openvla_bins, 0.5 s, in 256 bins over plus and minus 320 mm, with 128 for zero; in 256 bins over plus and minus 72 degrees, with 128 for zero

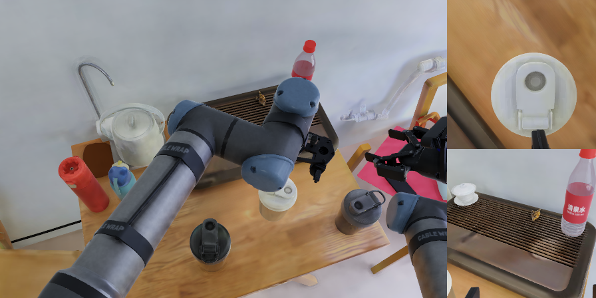R 352 -11 841, -57 -27 78, 74 -58 34, 88. L 123 65 887, -1 50 87, -32 82 -47, 1. Camera 1007, 0 -50 -87

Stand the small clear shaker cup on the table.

128 128 128 128 128 128 255 129 131 132 128 128 128 160
